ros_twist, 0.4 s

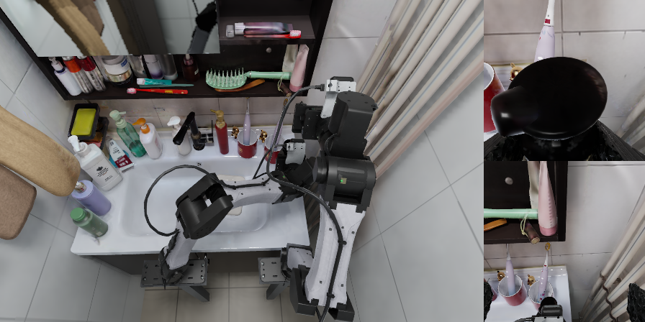R 265 -222 483, 93 -8 -37, -9 -100 0, 94. L 354 -198 167, 93 -3 -36, -4 -100 -3, 44. Camera -160 -32 946, 53 -1 -85, -2 -100 -1

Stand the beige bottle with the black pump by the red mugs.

right_twist: {linear: {x: 0.000, y: 0.000, z: 0.000}, angular: {x: 0.00, y: 0.00, z: 0.00}}
right_gripper: {position: 0.094}
left_twist: {linear: {x: 0.000, y: 0.001, z: 0.001}, angular: {x: -0.01, y: 0.00, z: 0.00}}
left_gripper: {position: 0.034}
